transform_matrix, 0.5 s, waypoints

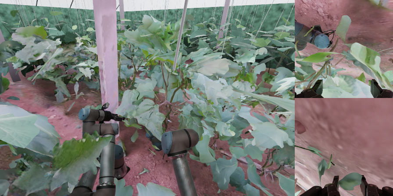R 503 124 28, 63 -49 -61, 21 86 -47, 42. L 149 435 420, 86 -17 -48, 13 98 -11, 88. Camera -542 -281 1079, 74 50 -45, 56 -83 0
right matrix: -0.748 0.209 0.629 0.503 -0.168 0.858 -0.485 0.124 -0.642 -0.469 -0.607 0.028; gripper: 0.042
left matrix: -0.496 0.133 0.858 0.149 -0.032 0.985 -0.172 0.435 -0.868 -0.113 -0.484 0.420; gripper: 0.088

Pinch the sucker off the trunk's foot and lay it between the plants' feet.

right matrix: -0.744 0.213 0.633 0.503 -0.168 0.858 -0.486 0.124 -0.646 -0.468 -0.603 0.028; gripper: 0.056
left gripper: 0.056
